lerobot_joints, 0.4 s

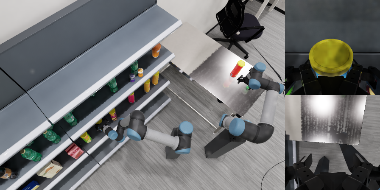R joints -204 -117 115 -88 -91 18, 326 -254 573, 1 -1 -100, -67 -74 0, 85. L joints -103 -21 85 -209 -119 19, 161 1035 188, 63 60 -50, 69 -73 -1, 64. Camera -520 608 2080, 46 0 -89, -1 -100 0
{"right_j1.pos": -204.3, "right_j2.pos": -117.5, "right_j3.pos": 115.2, "right_j4.pos": -88.3, "right_j5.pos": -90.6, "right_j6.pos": 17.5, "right_grip.pos": 100, "left_j1.pos": -102.6, "left_j2.pos": -21.4, "left_j3.pos": 85.4, "left_j4.pos": -209.3, "left_j5.pos": -118.7, "left_j6.pos": 19.0, "left_grip.pos": 75}

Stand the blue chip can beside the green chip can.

{"right_j1.pos": -204.3, "right_j2.pos": -117.5, "right_j3.pos": 115.2, "right_j4.pos": -88.3, "right_j5.pos": -90.6, "right_j6.pos": 17.5, "right_grip.pos": 100, "left_j1.pos": -102.6, "left_j2.pos": -20.4, "left_j3.pos": 85.0, "left_j4.pos": -209.7, "left_j5.pos": -118.7, "left_j6.pos": 19.0, "left_grip.pos": 28}
